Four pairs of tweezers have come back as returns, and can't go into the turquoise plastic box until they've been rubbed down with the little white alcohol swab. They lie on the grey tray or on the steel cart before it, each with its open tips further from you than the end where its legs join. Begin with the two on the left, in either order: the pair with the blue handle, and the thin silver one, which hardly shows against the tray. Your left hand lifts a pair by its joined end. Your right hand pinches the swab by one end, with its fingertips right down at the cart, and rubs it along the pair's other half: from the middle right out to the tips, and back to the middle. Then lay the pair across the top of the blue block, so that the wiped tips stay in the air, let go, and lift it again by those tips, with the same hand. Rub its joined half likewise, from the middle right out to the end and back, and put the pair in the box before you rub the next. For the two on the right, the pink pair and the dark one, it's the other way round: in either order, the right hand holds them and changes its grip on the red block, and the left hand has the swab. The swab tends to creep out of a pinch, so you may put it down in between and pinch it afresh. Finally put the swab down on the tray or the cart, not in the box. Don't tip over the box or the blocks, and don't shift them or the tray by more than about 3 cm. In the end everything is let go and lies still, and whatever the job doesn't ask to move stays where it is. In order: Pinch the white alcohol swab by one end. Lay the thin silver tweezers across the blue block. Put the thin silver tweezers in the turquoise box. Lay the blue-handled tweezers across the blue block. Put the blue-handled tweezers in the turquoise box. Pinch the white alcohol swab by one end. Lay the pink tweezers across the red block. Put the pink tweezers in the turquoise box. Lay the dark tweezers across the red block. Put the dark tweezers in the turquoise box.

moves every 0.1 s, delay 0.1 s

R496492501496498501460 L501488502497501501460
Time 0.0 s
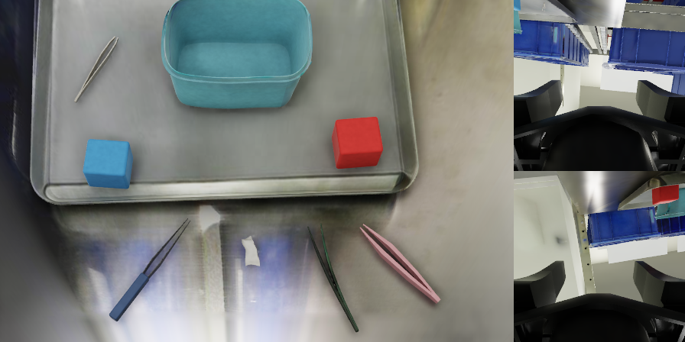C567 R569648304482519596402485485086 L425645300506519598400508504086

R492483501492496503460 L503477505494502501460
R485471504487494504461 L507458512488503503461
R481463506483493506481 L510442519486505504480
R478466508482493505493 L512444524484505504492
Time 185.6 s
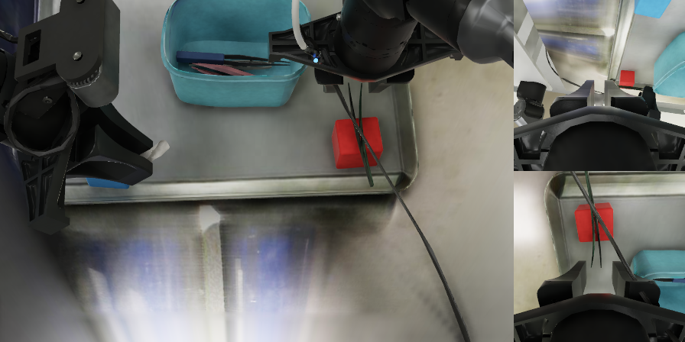C567 R524670346497599515400497498032 L480647313566575496492512599011

R502513496
R502510497
R502508497
R502508497
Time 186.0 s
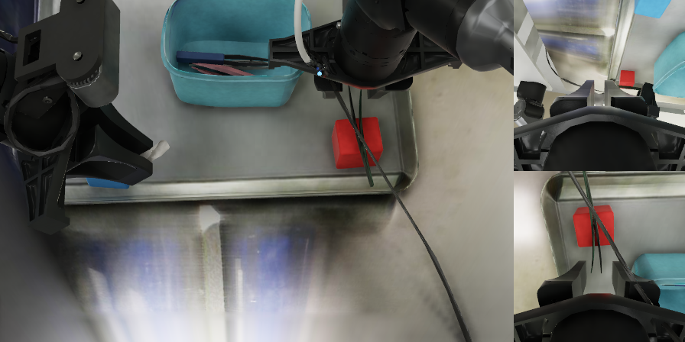C567 R524672346497599516400497499032 L480647313566575496492512599011

R503508496498501498469
R503508496498501498469
R502507497498500499483
R501506497498500499488
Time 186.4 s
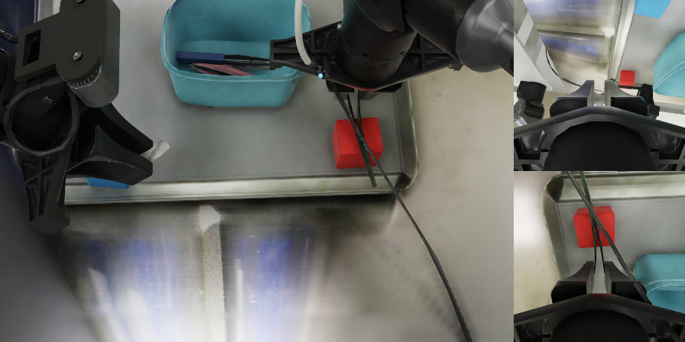C567 R525672346497599515400497500013 L480647313566575496492512599011

R501505497498500499488
R501505497498500499488
R501491497499500499490
R501478497
R495466494500500506490
R487455492501499513490
R485460494502499514490
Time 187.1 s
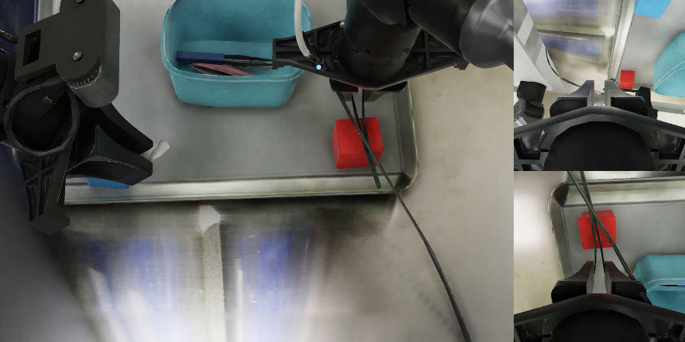C567 R525669344496599513400496500013 L480647313566575496492512599011

R481467493502500518490
R478475490501500521490
R473478488501500525490
R469478488501500528490
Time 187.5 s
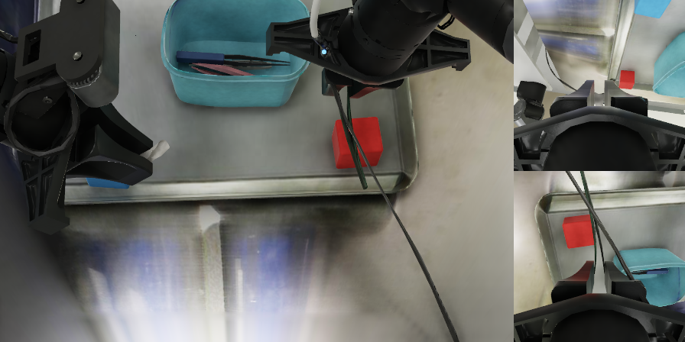C567 R520662341480597513402479500013 L480647313566575496492512599011

R468477490502500529490
R468477490502501529490
R467476491502501530490 L504499502504498501500
R467475491502502530490 L508498504508497501500
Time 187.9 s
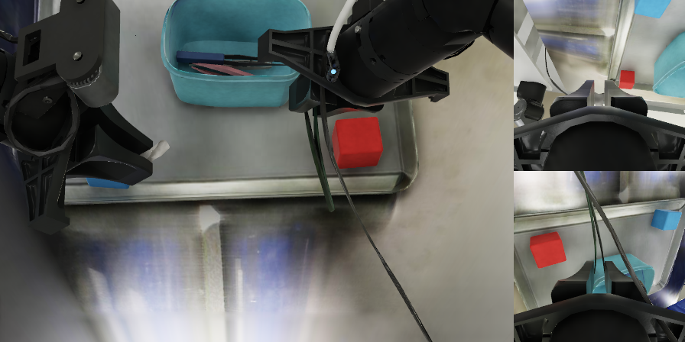C567 R511660335455588510411454500013 L480647313566575496492512599011

R468474492502502530490 L514497508515494502500
R469474493501502529490 L519497510519491503500
R475476496501502523490 L521501511519490502500
R481477500501503518490 L519503511516491502500
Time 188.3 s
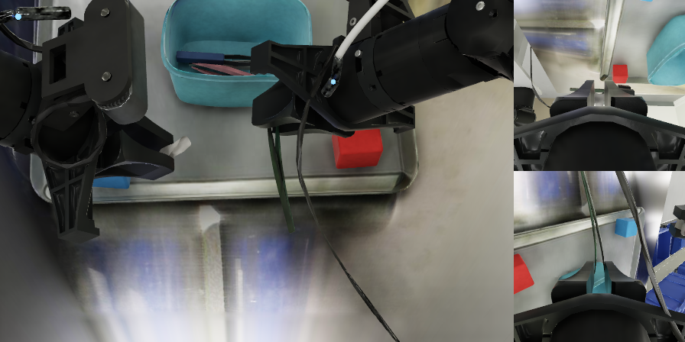C567 R503657330433574509426433500013 L485646314564576509489497599011

R486479502501503514490 L515504512514492501500
R489481502501503511490 L511502511512493501500
R491482502501502509490 L508502510510494501500
R492482503500502508490 L506501509508495501500
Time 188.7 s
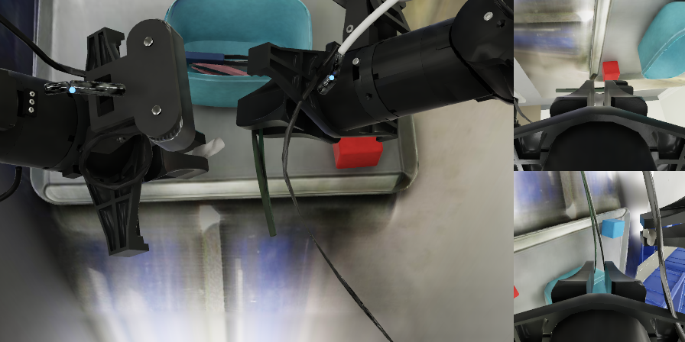C567 R500656329427567510432427500013 L491649316562575521484486598011

R492482502500502507490 L505502509506496501500
R493483502500502507490 L505503509506497500500
R493483502500502507490 L505505510506497501500
R494486502500501506490 L504505510506497501500
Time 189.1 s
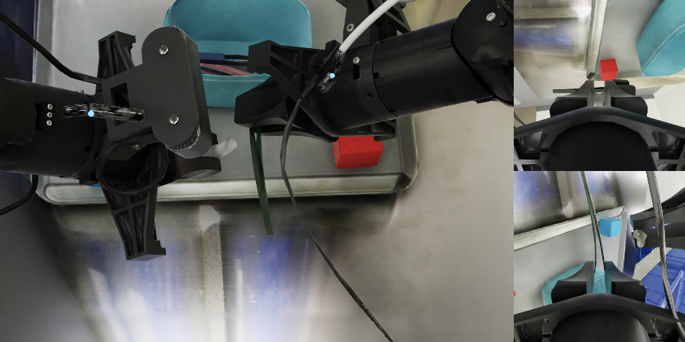C567 R499654330425566511434425500013 L493649316562575524482483597011

R496490502500501504490 L502503509505497501500
R498494502 L500501508505497501500
R499495501 L499501508504497501500
R499497501 L499501508504497500500
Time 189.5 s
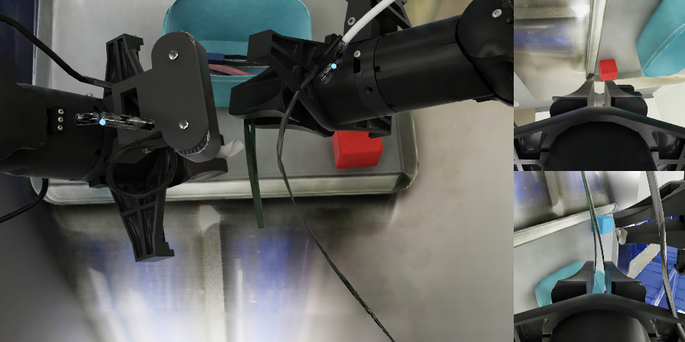C567 R498652330423563513437423501013 L494650316562575525482482597011

R499498500 L499501508504497500500
L499500507504498501500
L500500504
L500500502
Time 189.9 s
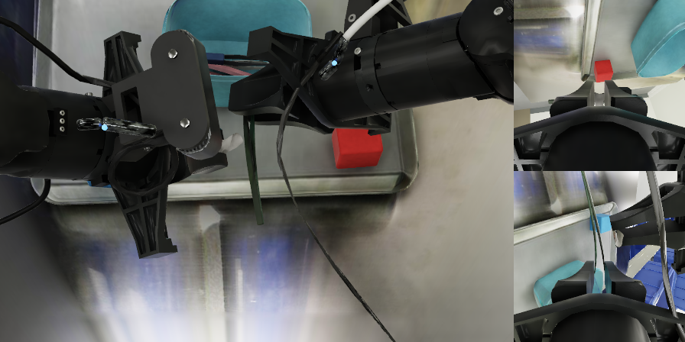C567 R498652331423563513437422501013 L494650318561574529480479596011

hold
hold
hold
hold
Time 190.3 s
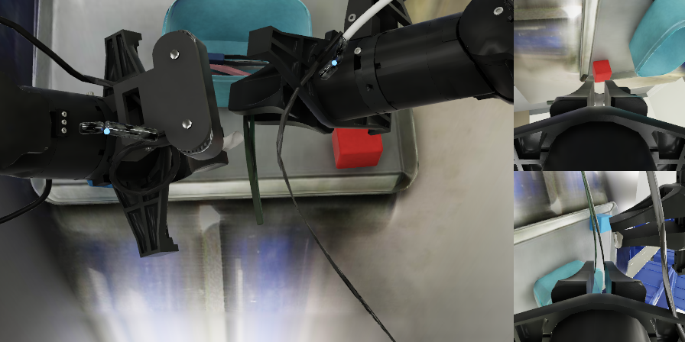C567 R498652331423563513437422501013 L494650318561574530480478596011

L502503500501499500500
L505507499502498500500
L507509499502497500500
L507508499502497499500
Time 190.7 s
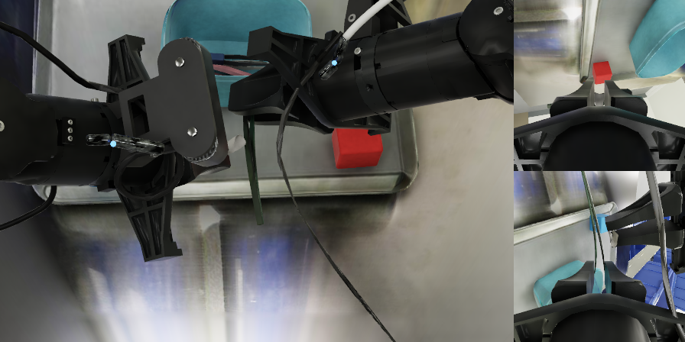C567 R498652330423563513437422501013 L495652318560574531480476595011

L505504500501497499500
L503501501
hold
hold
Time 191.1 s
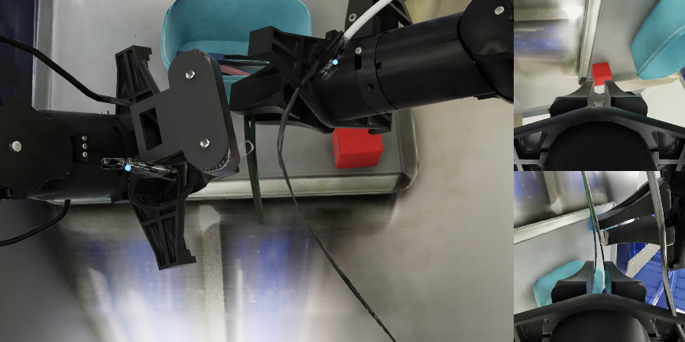C567 R498652331423562513437422501013 L496653318559573534477475594011

L502503494
L503505488
L503506483
L502506477
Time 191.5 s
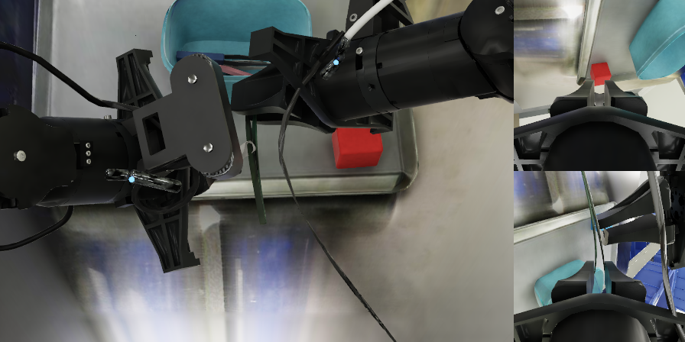C567 R499652331423563513437423500013 L497654317559572536475474593011

L502505475
L502505474498502500500
L501503482
L501502486
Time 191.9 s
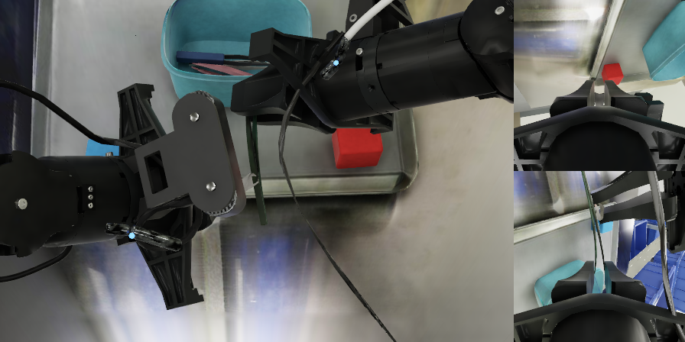C567 R499652331423563513437423500013 L497655310559573535475476594011

L501501488
L501501488
L500501490
L500501491
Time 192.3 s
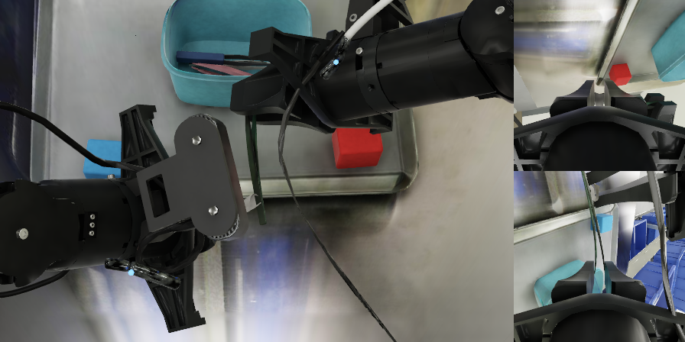C567 R499652331423563513437422500013 L498656307559573534475477594011

L500500491
L500500491
L500500492
L499500495
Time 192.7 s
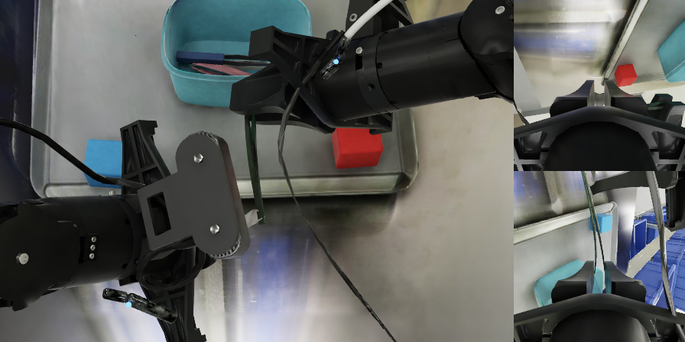C567 R499652331423563513437422501013 L498656304559573533475477594011

L499499498
L499498500
L499498501
L500500500500500500500
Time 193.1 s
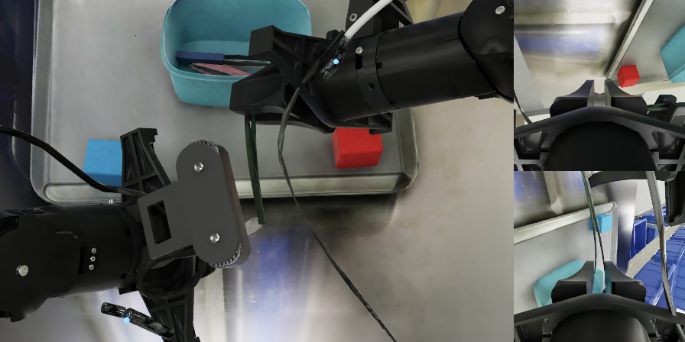C567 R498652331423562513437422501013 L498657302559574533475477594011

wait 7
L499498506501501500500
L499496512502501500500
L498495517503502500500
L499493521
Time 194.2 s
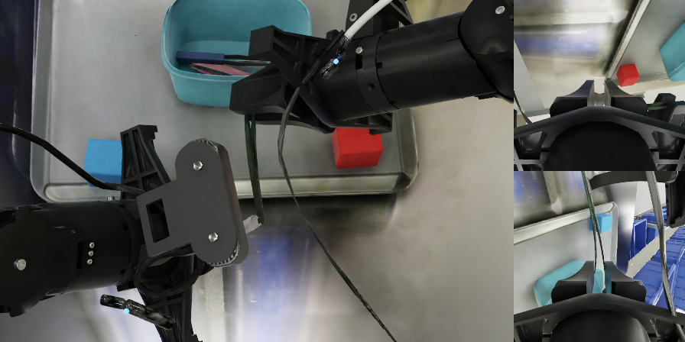C567 R498652331423562513437422501013 L498656304559573533477476594011

L499493522
L499494521
L499496515
L499497513
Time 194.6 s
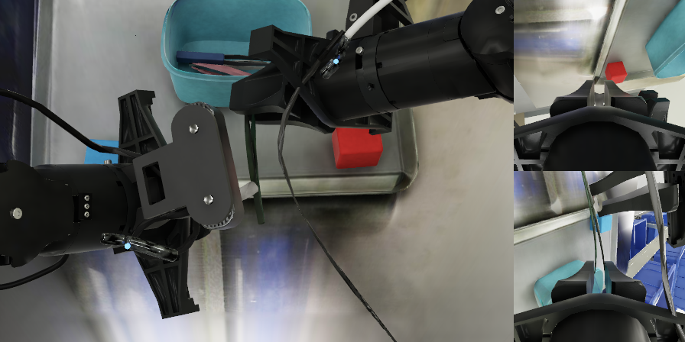C567 R498652331423562513437422501013 L497655310560572535477474594011

L500497512
L500497512
L500497510
L500497509
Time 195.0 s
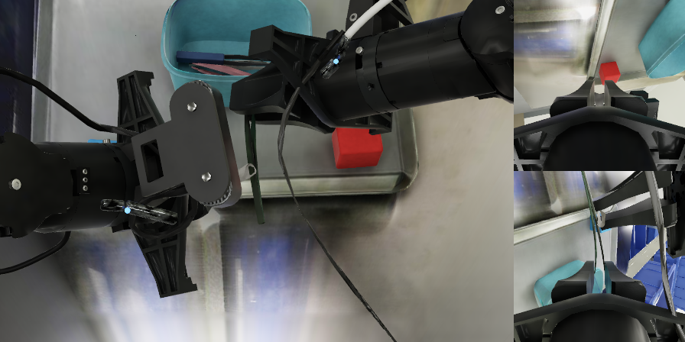C567 R498652331423562513437422501013 L497654313560572535477474594011

L499497509
L499497510
L499497510
L500497507
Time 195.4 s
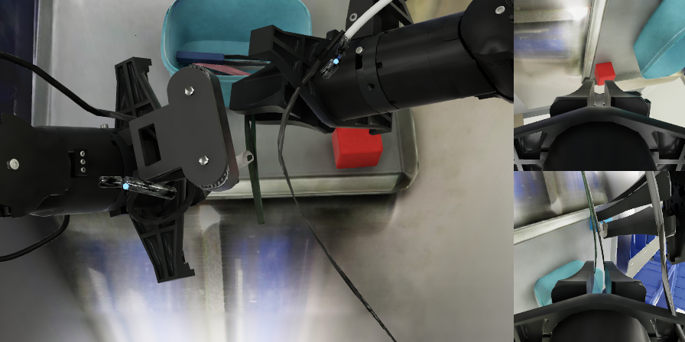C567 R498652331423562513437422501013 L496654316560573535478474594011

L501498504
L501498501
L501498501
L500500500500500500500
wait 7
L494495497498497500500
L489490494497494500500
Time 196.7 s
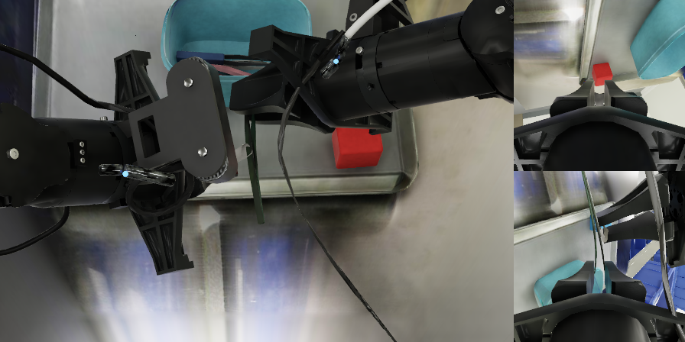C567 R498652331423562513437422501013 L496654317559573535477474594011

R499495503503497499490 L486490492493488501500
R498491505505494498490 L486493490490484502500
R496492507509488496490 L487497490488480502500
R495497507512484494490 L490497492489479502500
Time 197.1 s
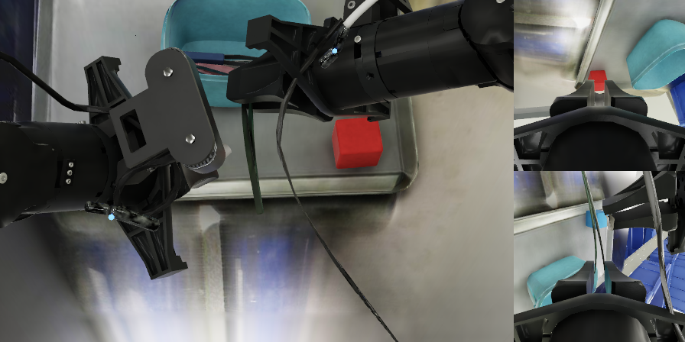C567 R497648332423562514437422496013 L491653315552578536464482591011

R495502508514482493490 L492495495490479501500
R495504509515482492490 L492495497491479501500
R495505510515481492490 L493497497491479501500
R495505511515481493490 L494498496491479501500
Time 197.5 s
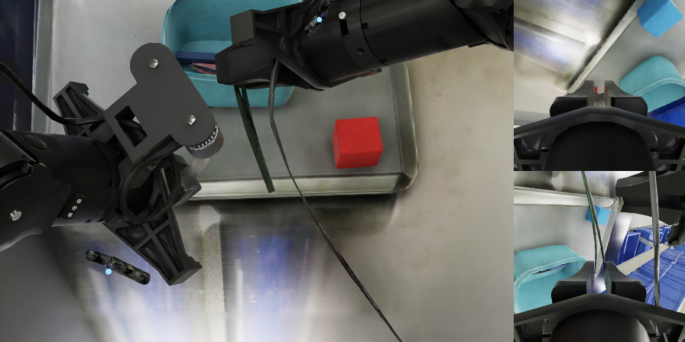C567 R495646336424565509436429472013 L488653313539585536442492581011

R495505511516481493490 L494499496491479502500
R495505511516482493490 L494502496491480502500
R495505511516482493490 L494505496491480503500
R495504511516482494490 L495508496490480504500
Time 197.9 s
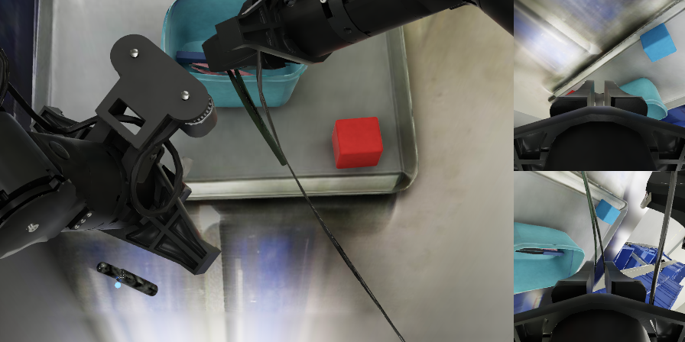C567 R493647340427568505440440448013 L486653311529589534423501564011

R495503511516482494490 L495509496490480504500
R495503512516482494490 L495510495490480504500
R494502512517482494490 L495511495490480505500
R494502512517482494490 L494512494490481505500
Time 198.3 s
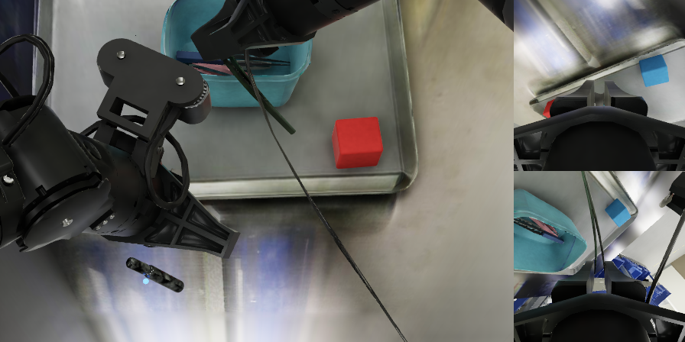C567 R490647343431572502450453427013 L485656309519594528410506542011

R494501512517482494490 L494513494489481505500
R495501513517483494490 L494514493489481506500
R495500513517483494490 L495516492488480505500
R495500513517483494490 L495517491488480505500
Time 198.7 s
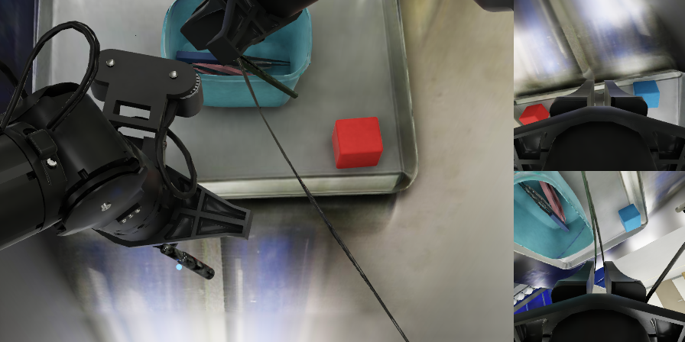C567 R488648347435576501464470412013 L485660308510598520402507520011

R495500513517482494490 L495518490488480506500
R495501514517482494490 L494519490488480506500
R496502513515485495490 L493521491489482506500
R497503511513488495490 L492521492490485505500
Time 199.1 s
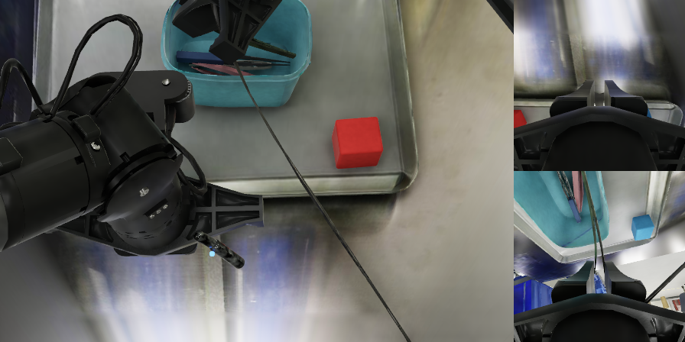C567 R485649350440580500483487402013 L485666306505599509400505495011

R498501509510490496490 L492519493492488505500
R498499507508493497490 L492515495494491505500
R499499506506495498490 L492512496496495504500
R500500505505497499490 L492510497498498504500
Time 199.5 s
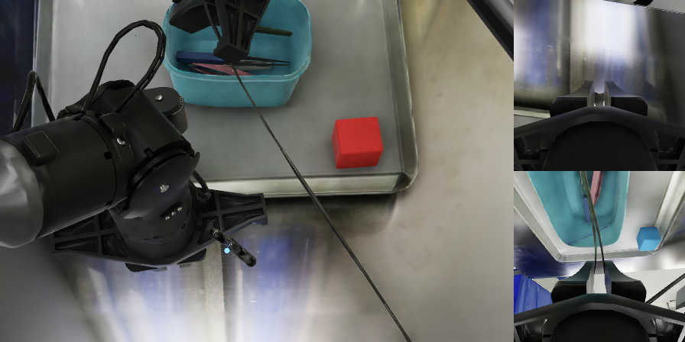C567 R484651352443582500494496400013 L485671304502600502402503482011

R500500505505498499490 L492510497498499504500
R500500505505498499490 L491511497498499504500
R500499505505498499490 L491512496498500504500
R500498505504499500490 L490511496498500504500
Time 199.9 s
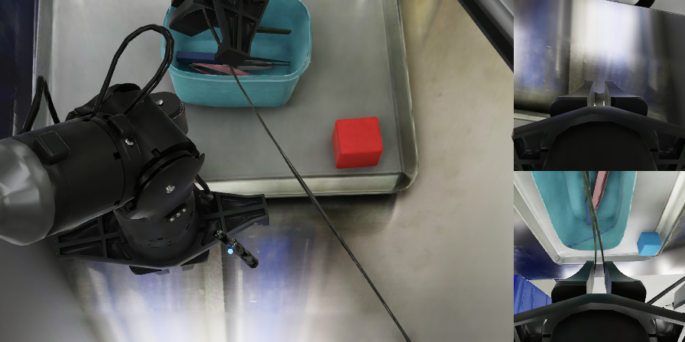C567 R484653352445583499497497400013 L486674304502600501402502480011

R501497505504500500490 L490508496499500504500
R501496505503500500490 L490506496499500504500
R501495505503501500490 L490504496499500504500
R501495504503501501490 L490504496498501504500
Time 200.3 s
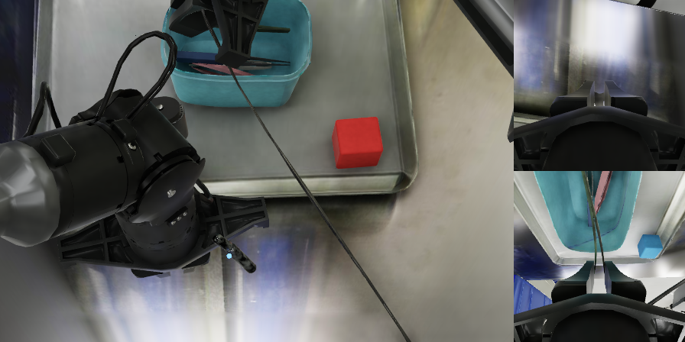C567 R484654353445584499499498400013 L486675304502600501402502479011

R501494503503501501490 L490504496498501504500
R501494504503501501490 L490504496499501504500
R501495504503501501490 L491503497499501503500
R501495503 L494501498
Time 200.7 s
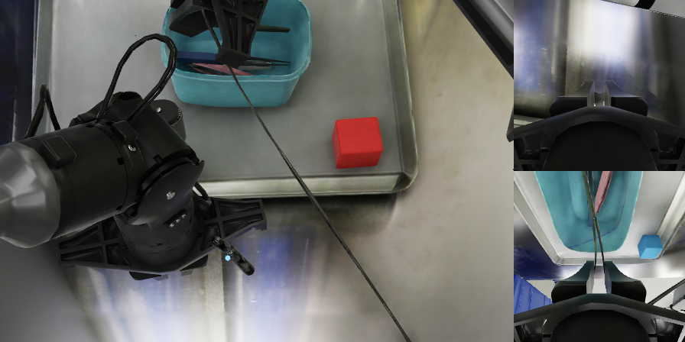C567 R484654353445584499499499400013 L485676304501600500402501478011

R501496503 L496500500
R500498502 L497499500
L498499500
hold
